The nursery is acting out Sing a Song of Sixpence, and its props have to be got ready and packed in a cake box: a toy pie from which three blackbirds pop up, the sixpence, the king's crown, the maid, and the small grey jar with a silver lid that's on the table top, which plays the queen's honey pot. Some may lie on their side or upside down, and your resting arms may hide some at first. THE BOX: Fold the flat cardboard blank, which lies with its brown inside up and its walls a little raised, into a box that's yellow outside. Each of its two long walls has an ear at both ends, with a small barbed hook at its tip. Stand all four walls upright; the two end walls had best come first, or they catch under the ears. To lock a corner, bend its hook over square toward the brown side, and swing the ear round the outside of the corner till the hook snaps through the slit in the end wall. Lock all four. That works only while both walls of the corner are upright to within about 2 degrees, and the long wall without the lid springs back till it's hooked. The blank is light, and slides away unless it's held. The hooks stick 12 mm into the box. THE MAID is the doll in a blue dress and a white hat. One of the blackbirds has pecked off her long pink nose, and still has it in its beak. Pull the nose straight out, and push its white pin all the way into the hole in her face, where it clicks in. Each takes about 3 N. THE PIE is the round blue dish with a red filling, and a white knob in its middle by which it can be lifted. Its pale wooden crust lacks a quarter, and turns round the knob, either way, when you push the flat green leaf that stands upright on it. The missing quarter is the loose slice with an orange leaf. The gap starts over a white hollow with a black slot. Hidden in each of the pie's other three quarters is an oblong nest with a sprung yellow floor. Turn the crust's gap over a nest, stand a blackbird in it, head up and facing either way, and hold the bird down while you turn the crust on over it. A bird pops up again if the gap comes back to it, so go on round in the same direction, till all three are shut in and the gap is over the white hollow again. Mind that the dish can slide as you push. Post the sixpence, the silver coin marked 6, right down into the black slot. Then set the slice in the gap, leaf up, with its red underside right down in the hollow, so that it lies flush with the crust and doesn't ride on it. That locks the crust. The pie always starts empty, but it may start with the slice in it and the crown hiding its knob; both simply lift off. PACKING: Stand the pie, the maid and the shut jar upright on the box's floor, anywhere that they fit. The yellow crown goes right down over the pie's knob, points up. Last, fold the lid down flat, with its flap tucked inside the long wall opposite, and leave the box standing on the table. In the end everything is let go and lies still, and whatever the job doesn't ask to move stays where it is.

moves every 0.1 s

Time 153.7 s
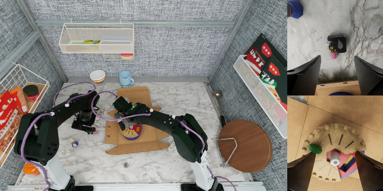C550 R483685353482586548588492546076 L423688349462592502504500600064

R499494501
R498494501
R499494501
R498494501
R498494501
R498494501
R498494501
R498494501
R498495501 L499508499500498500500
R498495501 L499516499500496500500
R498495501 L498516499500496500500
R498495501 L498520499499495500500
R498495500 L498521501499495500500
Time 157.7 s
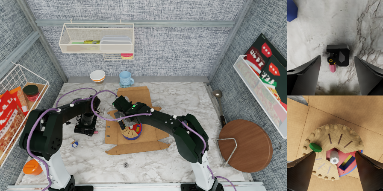C550 R483683354482585549588492547076 L422698348462592499497500600064

R498502500 L500504498
R499502499 L500503498
R499502499 L500503498
R499502499 L500503498
R499502499 L500503499
R499502499 L500503498
R499502499 L500503499500500500460
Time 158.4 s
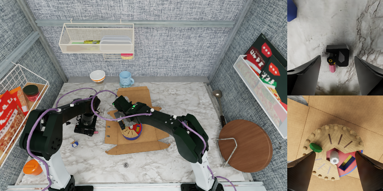C550 R483683354482585549588492547076 L422698348462592499497500600057

R499502499 L500503499500500500460
R499502499 L500503498500500500460
R499502499 L500503498499500500460
R499502499 L500503498499499500460
R499502500 L500503498499500500460
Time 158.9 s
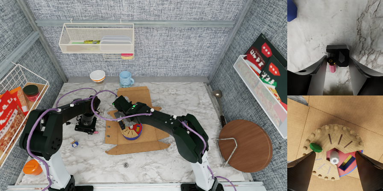C550 R482683354481585549588492547076 L422699348462592499497500600040

L500503498
L500503498
L500503498
R500502499 L500503498
R500502499 L500503498
R500502499 L500503498
R500502499 L500503498
R501502499 L500503498
R501502499 L500503498
R501502499 L500503498
R501502499 L500502498
R501502499 L500502498
R501502500 L500502498
R501502499 L500502498
R501502499 L500502498
R501502499 L500502498
R501502499 L500502498
R501502499 L500502498
R501502499 L500502498
R501502499 L500502498
R501502499 L500502498
R501502499 L500502498
R501502499 L500502498
R501502499 L500502498
R501502499 L500502498
R501501497 L500502498
R501500495 L500502498
R501499493 L500494498
R501496493 L500486498
R501488494 L502478499500501500490
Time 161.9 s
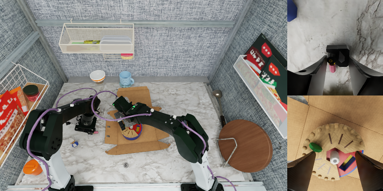C550 R483684353482586549588492547076 L422699348462592499497500600040

R500481494 L504470500501502499490
R500474493 L511464504503507497490
R499467494 L518458510507512495490
R498462496 L528454514511518493490
R499461496 L536454515512523492490
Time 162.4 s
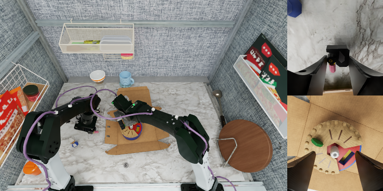C550 R483679352482586548588492547076 L425693347464593502505500600040

R506465490508498499500 L540455516513526491490
R514469484514495496500 L541457518513527490490
R520472480520492492500 L541457519514527489490
R520472483524491491500 L542456522515528489490
R513474493527491490500 L544454523516528489490
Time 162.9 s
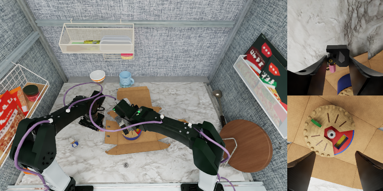C550 R488671344482580558583480553076 L437685348475595516533492594040

R509477498527491490500 L545453524517529488490
R504480501527491488500 L546452523518529488490
R501481501527492488500 L546451522518529487490
R498479502528492488500 L546449522518529487490
R497478502528492488500 L547448523519529487490
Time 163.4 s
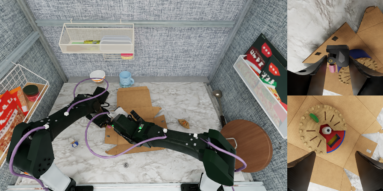C550 R489668340482564574570455556076 L450678352493595530558480579040

R496476503528493488500 L548447522519529487490
R494475503528493488500 L549446521519530487490
R493475503528493488500 L549445521519530486490
R493476501528493488500 L549444521520530486490
R492475501528493488500 L548446519519530486490
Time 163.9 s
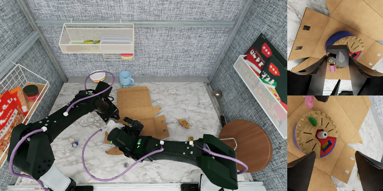C550 R486666339479545587552430549076 L463669356514591538575465556040

R491474501528494489500 L549447518519530486490
R493476502521496493500 L539455516516523489490
R493478501521497493500 L529465513513516491490
R492482500521496492500 L520473510511510494490
R491486497523494489500 L516475510510507494490
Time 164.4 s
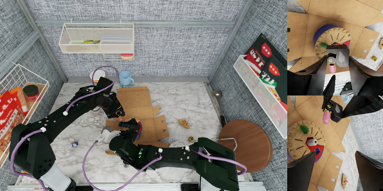C550 R483660338473525593540415534076 L470663357526587541581457539040

R489489495524493487500 L515475511510506495490
R488490498523494488500 L514475511510506494490
R489488500521495489500 L514475510509505495490
R490487505516497494500 L514475510509505494490
R492488508511498497500 L514475511509505495490
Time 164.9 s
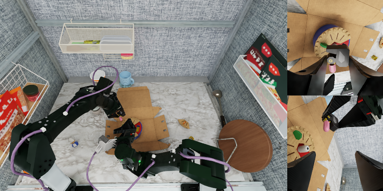C550 R480658338467508594525404517076 L470663357527587541582457538040

R493492509507499498500 L514475511509505495490
R493497509504499499500 L513475511509504495490
R493501511 L513475511509504495490
R493501513 L513474511510504494490
R492500514 L514474511510504494490
